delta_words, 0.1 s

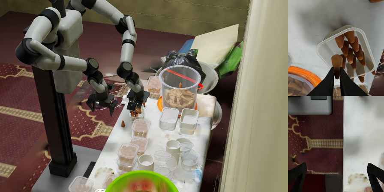R -197 1107 1346, -4 100 1, 95 4 -30, 89. L -24 1190 1493, 4 99 16, -93 -2 36, 9. Camera 1274, 0 60 80, 100 0 0

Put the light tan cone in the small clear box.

R right 0 L right 3 down 6 near 1 tipaway 0 close 9
